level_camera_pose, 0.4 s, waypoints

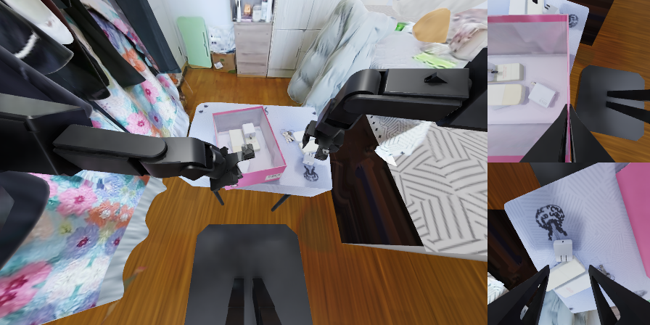R 249 402 284, -1 100 0, -91 -1 41, 60. L -13 377 166, 55 82 12, 19 1 -98, 2. Base. Camera 472, 0 87 49, 100 0 0
R562600321499600500409499541060 L497594291555582512519501402002 B500500500

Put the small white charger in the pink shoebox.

R563604319500600500408500539061 L497594292556582512520501402000
